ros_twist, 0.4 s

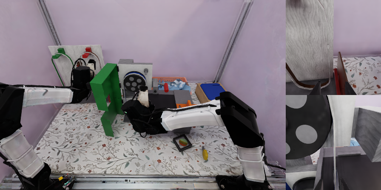R 331 4 191, 98 -7 -17, -7 -100 0, 23. L 496 268 226, 97 -7 -23, -7 -100 1, 36. Camera -174 6 647, 77 1 -64, 0 -100 -1

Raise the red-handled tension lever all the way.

right_twist: {linear: {x: -0.058, y: -0.079, z: 0.005}, angular: {x: 0.53, y: 0.13, z: -0.04}}
right_gripper: {position: 0.031}
left_twist: {linear: {x: 0.000, y: 0.000, z: 0.000}, angular: {x: 0.00, y: 0.00, z: 0.00}}
left_gripper: {position: 0.036}
